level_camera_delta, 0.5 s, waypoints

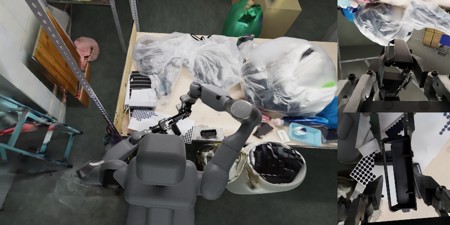R 116 1166 578, -25 96 -14, -50 0 87, 53. L 74 1174 553, 87 1 50, -50 12 86, 40. Camera 1342, 2 89 46, 100 -2 0

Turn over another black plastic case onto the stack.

R500500501500500500482 L500500500500500500490
